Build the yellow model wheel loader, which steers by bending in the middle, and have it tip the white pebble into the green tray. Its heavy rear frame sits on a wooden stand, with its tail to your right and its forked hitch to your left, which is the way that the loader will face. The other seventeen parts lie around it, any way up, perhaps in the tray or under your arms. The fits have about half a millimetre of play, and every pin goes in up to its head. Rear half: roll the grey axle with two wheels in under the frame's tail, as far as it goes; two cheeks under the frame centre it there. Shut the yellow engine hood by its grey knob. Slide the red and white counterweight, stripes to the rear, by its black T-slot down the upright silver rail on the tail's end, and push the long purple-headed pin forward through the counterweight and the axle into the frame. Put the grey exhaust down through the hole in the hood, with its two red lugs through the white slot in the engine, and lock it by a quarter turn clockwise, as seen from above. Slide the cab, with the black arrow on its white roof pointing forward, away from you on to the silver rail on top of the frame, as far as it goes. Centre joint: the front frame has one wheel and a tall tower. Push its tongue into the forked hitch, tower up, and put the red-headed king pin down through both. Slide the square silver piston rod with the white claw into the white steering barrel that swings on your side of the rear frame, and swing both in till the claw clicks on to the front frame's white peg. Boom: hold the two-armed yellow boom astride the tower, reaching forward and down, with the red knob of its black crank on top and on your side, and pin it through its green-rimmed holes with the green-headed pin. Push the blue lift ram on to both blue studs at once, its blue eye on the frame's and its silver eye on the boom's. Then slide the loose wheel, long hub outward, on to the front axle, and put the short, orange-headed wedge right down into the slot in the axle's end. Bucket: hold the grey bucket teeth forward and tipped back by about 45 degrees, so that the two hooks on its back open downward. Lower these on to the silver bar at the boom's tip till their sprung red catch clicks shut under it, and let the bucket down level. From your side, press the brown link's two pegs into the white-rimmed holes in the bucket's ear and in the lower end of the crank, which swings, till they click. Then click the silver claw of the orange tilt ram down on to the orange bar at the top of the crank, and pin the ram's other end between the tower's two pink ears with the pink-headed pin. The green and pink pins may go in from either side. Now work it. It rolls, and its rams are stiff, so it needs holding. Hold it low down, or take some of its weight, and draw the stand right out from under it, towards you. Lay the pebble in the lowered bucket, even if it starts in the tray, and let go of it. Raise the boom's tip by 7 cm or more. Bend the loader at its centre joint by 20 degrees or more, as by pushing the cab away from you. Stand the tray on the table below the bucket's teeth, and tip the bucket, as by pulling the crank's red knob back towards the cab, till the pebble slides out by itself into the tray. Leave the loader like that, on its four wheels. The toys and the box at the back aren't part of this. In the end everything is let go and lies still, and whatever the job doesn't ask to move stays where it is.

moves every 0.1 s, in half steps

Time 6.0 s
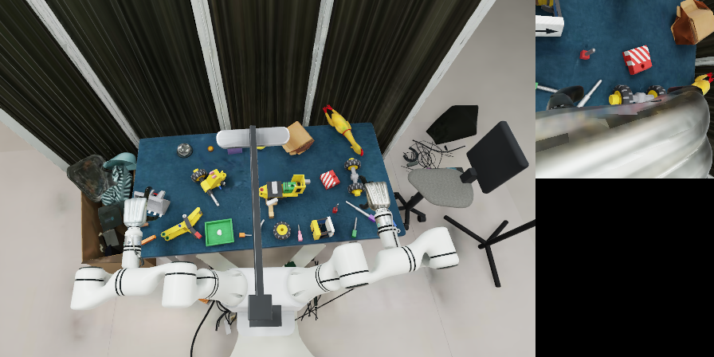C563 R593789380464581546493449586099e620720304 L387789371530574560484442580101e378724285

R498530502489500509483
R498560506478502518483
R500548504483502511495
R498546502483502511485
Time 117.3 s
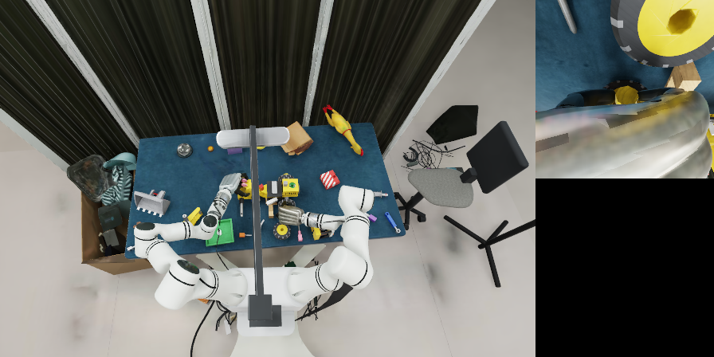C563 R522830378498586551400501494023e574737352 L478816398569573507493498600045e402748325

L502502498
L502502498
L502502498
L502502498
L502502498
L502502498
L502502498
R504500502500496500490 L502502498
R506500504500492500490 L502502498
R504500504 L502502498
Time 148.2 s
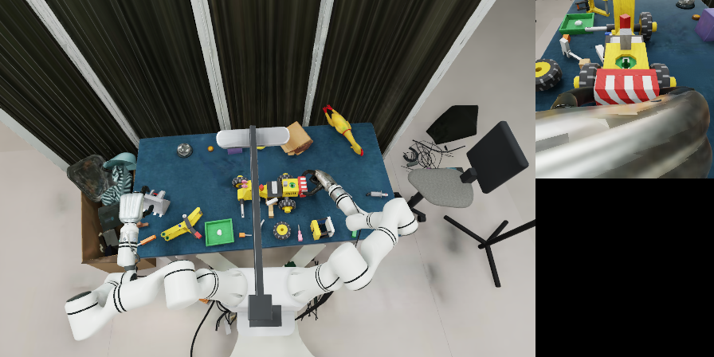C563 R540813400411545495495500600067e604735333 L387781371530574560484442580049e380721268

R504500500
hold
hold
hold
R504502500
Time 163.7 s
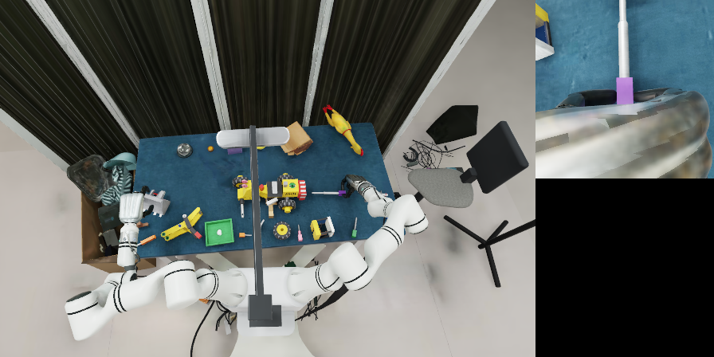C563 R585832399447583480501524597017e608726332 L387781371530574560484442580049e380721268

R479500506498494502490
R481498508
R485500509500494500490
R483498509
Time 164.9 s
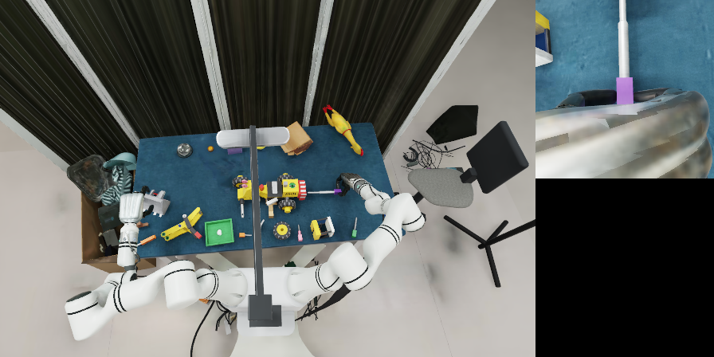C563 R580832401447582477496525597017e606727333 L387781371530574560484442580049e380721268

R496498502
R496498502
R498498502
R498498502
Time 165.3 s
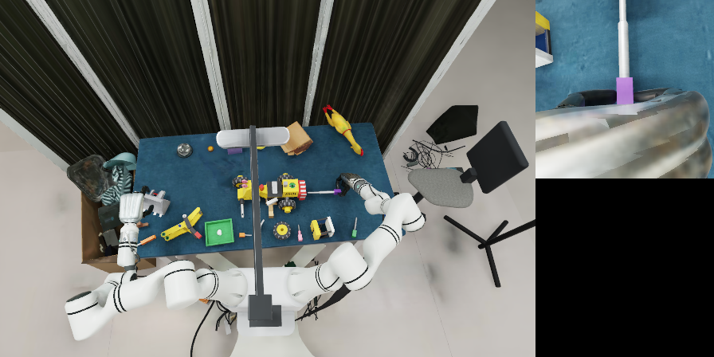C563 R580832401447582477496525597017e606727333 L387781371530574560484442580049e380721268

hold
hold
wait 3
R496500504
R492500503
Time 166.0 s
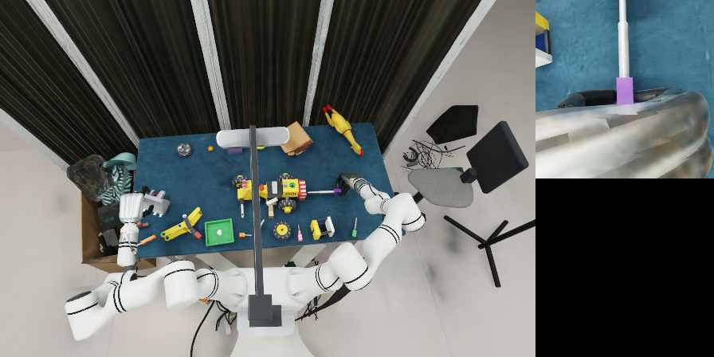C563 R580831402447582477496524597017e606727333 L387781371530574560484442580049e380721268

R488500503
R488500503502502504490
R492502501
R496502498
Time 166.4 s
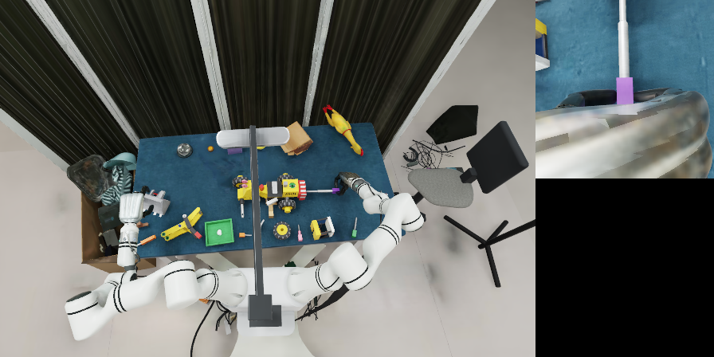C563 R578831402446581478496523597017e606727334 L387781371530574560484442580049e380721268

hold
hold
hold
hold
R498500500
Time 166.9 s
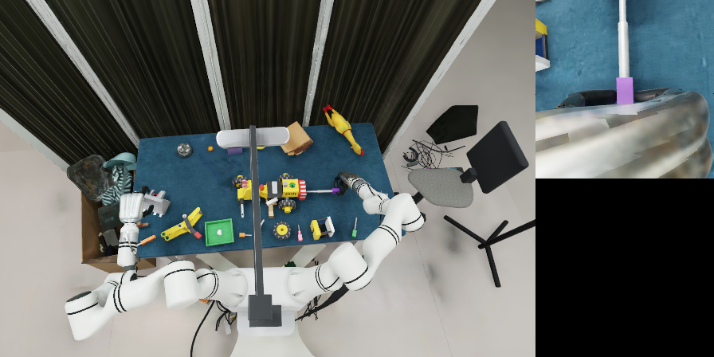C563 R578831402446581478496524597017e606727333 L387781371530574560484442580049e380721268

R494500500
R492500499
R490498501
R492498501
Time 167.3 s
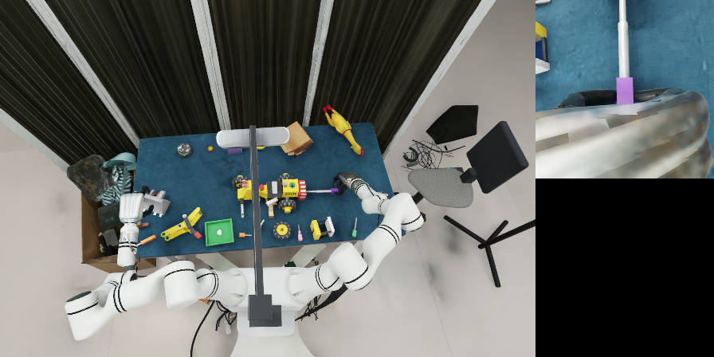C563 R577831402446581478496523597017e605727334 L387781371530574560484442580049e380721268

R492500499
R494500500
R492500499
R492500501
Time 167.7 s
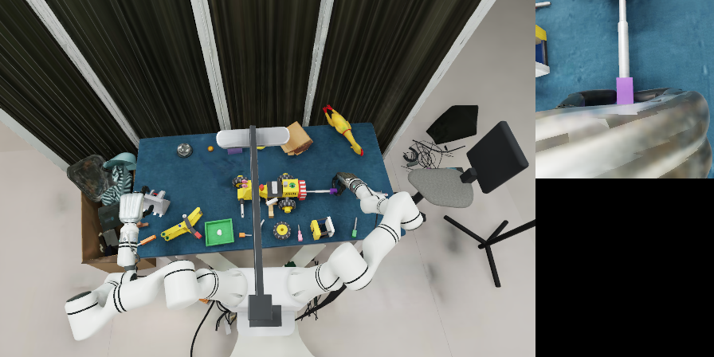C563 R575831402446581478496523597017e605727335 L387781371530574560484442580049e380721268

R492500501
R488498499
R484498499
R490498501
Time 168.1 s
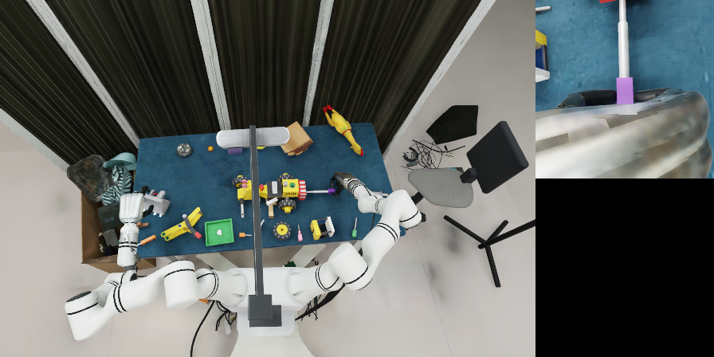C563 R573831402446581478496524597017e604726336 L387781371530574560484442580049e380721268

R492498501
R488500501
R488500501
R488500501
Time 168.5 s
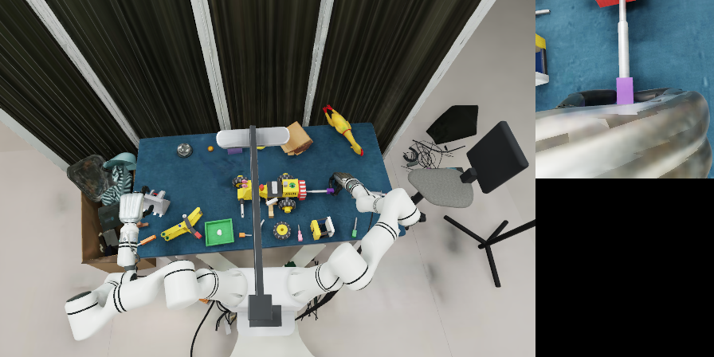C563 R572831402446581478496523597017e603725337 L387781371530574560484442580049e380721268

R484500499
R486500499
R488500499
R486498501
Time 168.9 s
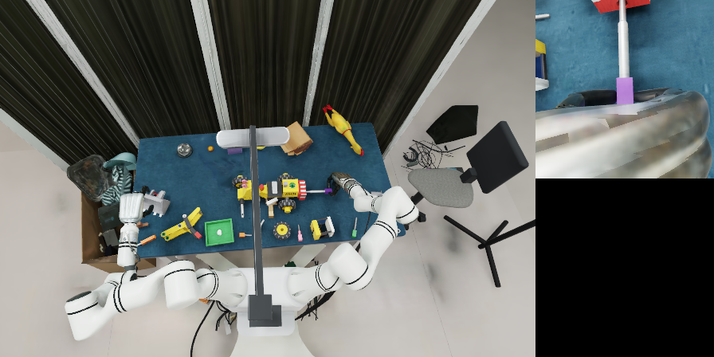C563 R569831402446581478496523597017e601725339 L387781371530574560484442580049e380721268

R486500499
R488500499
R486500499
R486500501
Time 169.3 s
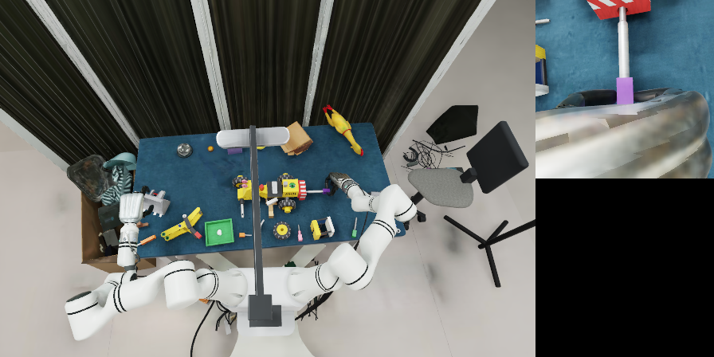C563 R567831402446581478496523597017e600724340 L387781371530574560484442580049e380721268

R486500501
R486500499
R490500499
R490500499
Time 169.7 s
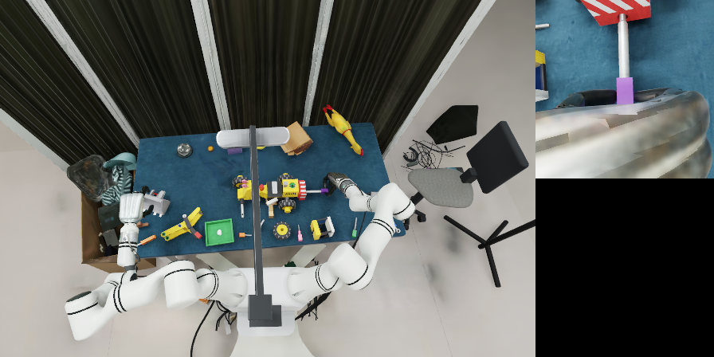C563 R565831402446581478496523597017e599724341 L387781371530574560484442580049e380721268

R490500499
R488500499
R488500499
R488500499
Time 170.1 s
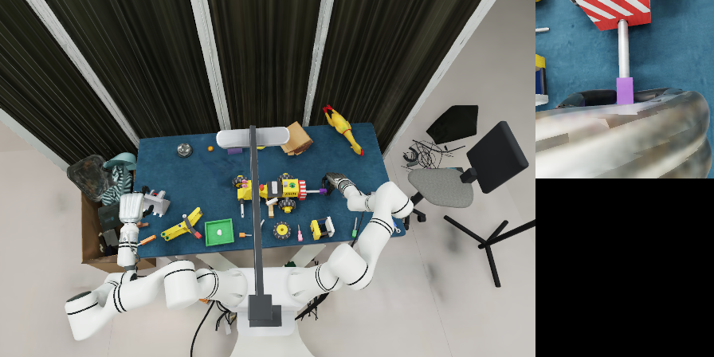C563 R563831402446581478496523597017e597723342 L387781371530574560484442580049e380721268

R488500499
R486500499
R484500501
R486500501
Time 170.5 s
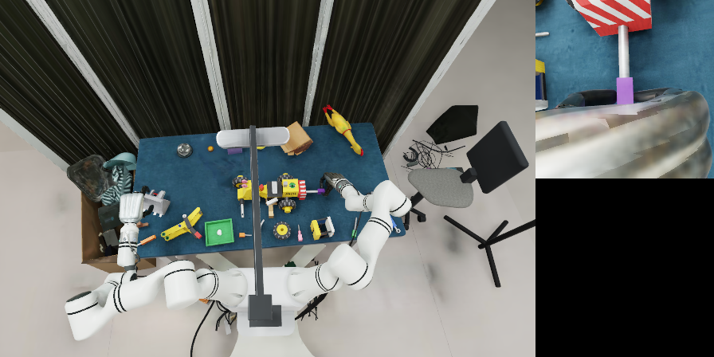C563 R561831402446581478496524597017e596723343 L387781371530574560484442580049e380721268

R490500499
R488500499
R488500499
R488500499
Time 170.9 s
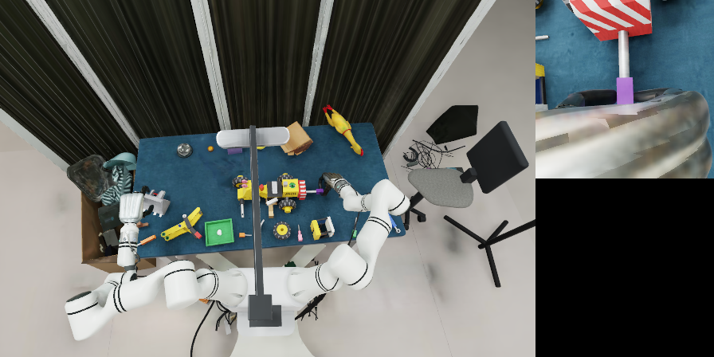C563 R560831401446581478496523597017e595723344 L387781371530574560484442580049e380721268

R486500499
R484500499
R500500500
R500500500500500500490
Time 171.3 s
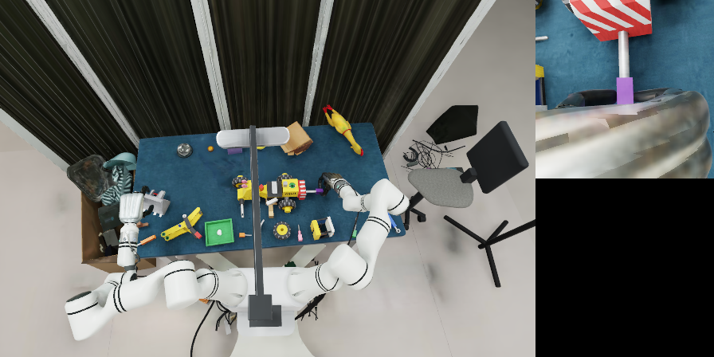C563 R559831402446582479497523597017e594722345 L387781371530574560484442580049e380721268

hold
hold
hold
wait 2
R496500502498496502490
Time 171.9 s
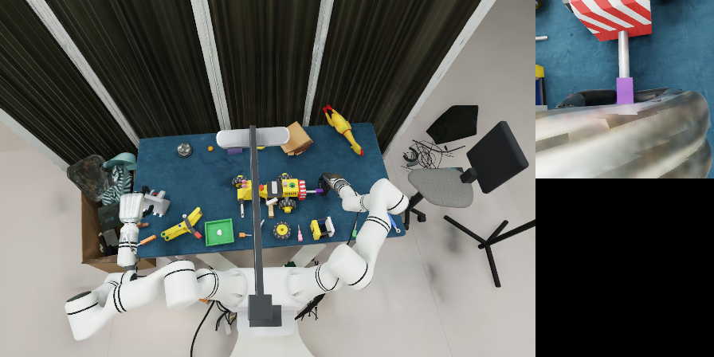C563 R559831402446582478497524597017e594722345 L387781371530574560484442580049e380721268

R494500501
R490500499
R488500497
R500500500
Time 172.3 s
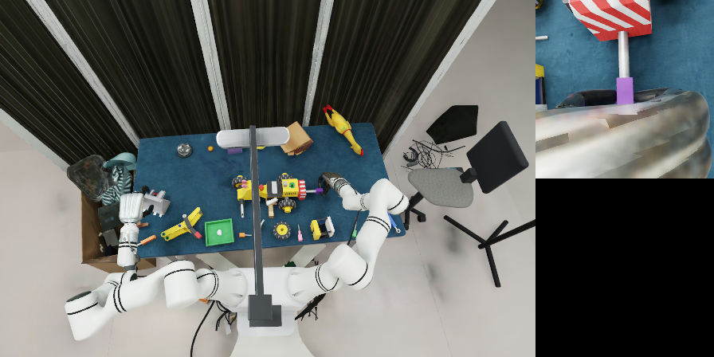C563 R559831402447582478496524597017e594722345 L387781371530574560484442580049e380721268

R500500500500500500490
hold
hold
hold
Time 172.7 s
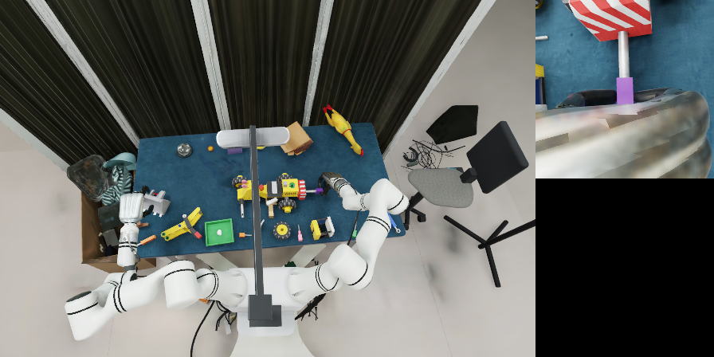C563 R559831402447582478496524597017e594722345 L387781371530574560484442580049e380721268

hold
R502500500
R506500500
R506500502500496502490
R506502504500492502490
R506502502500494500490
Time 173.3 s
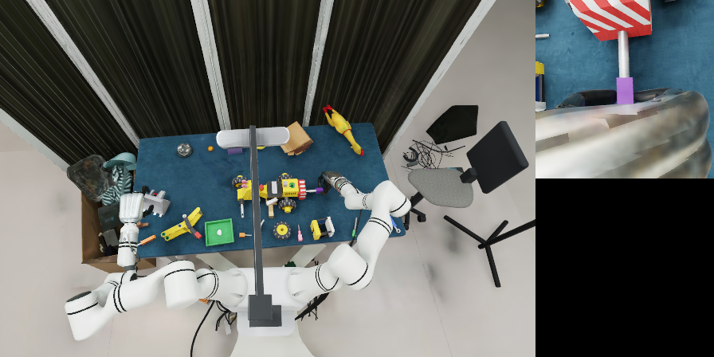C563 R559831403446581476492524597017e596724343 L387781371530574560484442580049e380721268

R504502500
R504502498
R506502499
R506502499
R504502498
R504502498
R506502499
R506502500
R504502500
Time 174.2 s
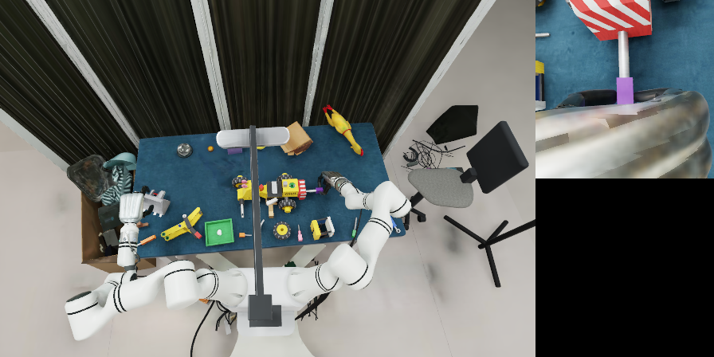C563 R559831403446581476492524597017e596724343 L387781371530574560484442580049e380721268

R504502498
R506502499
R506502500
R504502500
R504502500
